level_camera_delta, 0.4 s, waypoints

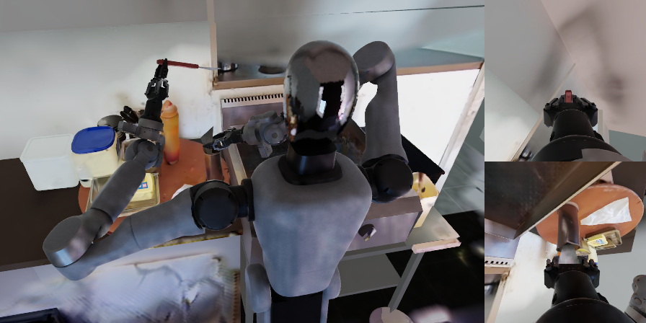R -120 754 1093, -77 47 43, -48 1 -88, 61. L -241 427 1049, 20 -76 62, 64 -38 -67, 21. Camera 881, 0 61 79, 100 0 0

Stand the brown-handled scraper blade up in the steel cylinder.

R501508498499500500486 L500500500500500500486
